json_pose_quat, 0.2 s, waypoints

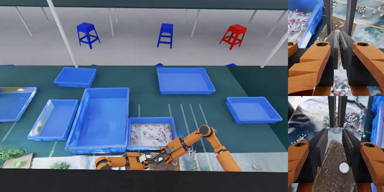R 308 -96 135, -20 64 -74, 95 31 1, 23. L 301 -64 141, 22 -71 -67, -95 -31 1, 4. Base. Camera 52 -2 971, 67 -1 -74, 1 -100 2
{"right": {"position": [0.308, -0.096, 0.135], "rotation": [0.287, -0.549, -0.756, -0.213], "gripper": 0.023}, "left": {"position": [0.301, -0.064, 0.141], "rotation": [0.242, 0.741, -0.535, 0.326], "gripper": 0.004}, "base": [0.000, 0.000, 0.000]}

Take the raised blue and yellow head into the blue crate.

{"right": {"position": [0.305, -0.113, 0.142], "rotation": [0.286, -0.557, -0.750, -0.212], "gripper": 0.024}, "left": {"position": [0.302, -0.062, 0.147], "rotation": [0.242, 0.740, -0.535, 0.329], "gripper": 0.000}, "base": [0.000, 0.000, 0.001]}
